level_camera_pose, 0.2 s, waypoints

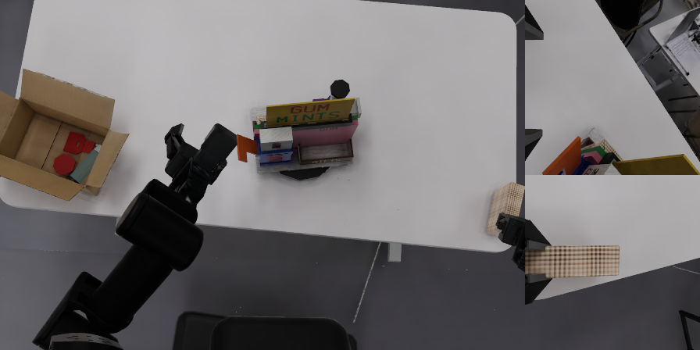R 528 1323 205, 11 92 38, 96 0 -28, 21. L -126 1184 343, 4 70 71, 80 40 -44, 84. Camera 1420, 0 97 23, 100 0 0
R632831301511592538596500472021 L469796336504570571580540456084

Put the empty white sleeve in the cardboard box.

R632831301511592538596500472013 L477797334503570572588532466084
